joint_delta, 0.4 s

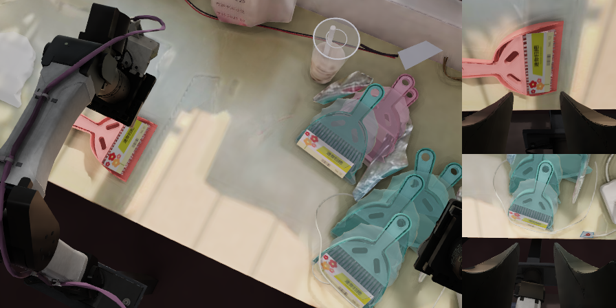R joints -11 86 110 -88 -7 -9, 274 -268 299, 46 3 -89, 1 -100 -4, 37. L joints 11 98 81 -63 2 13, 310 296 117, 18 0 -98, -2 -100 -1, 50. Camera 116 -26 952, 25 11 -96, 42 -91 0

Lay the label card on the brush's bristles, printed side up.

R500500500500500500499 L500498503500507501499
